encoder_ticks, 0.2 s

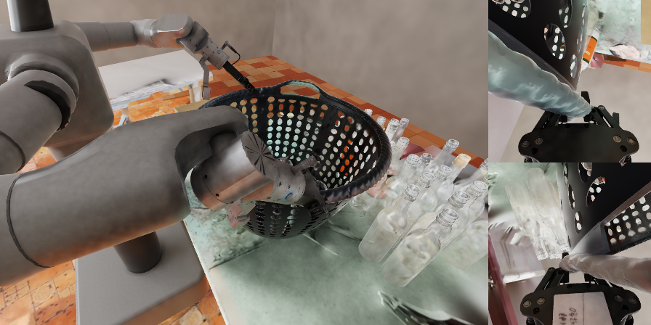R joints 91 111 -88 -103 -65 -46 4, 399 -524 356, 75 10 -65, 18 92 35, 16. L joints -83 30 81 -99 49 -22 -47, 531 -52 351, 58 -52 -63, 36 85 -38, 17. Camera 122 -721 692, 37 67 -65, 88 -48 2
3089,3315,1052,872,1304,1520,2097,16,1107,2392,2968,926,2611,1802,1508,17

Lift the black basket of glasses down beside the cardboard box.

3032,3317,1026,871,1280,1593,2059,0,1138,2390,2990,928,2652,1825,1533,0
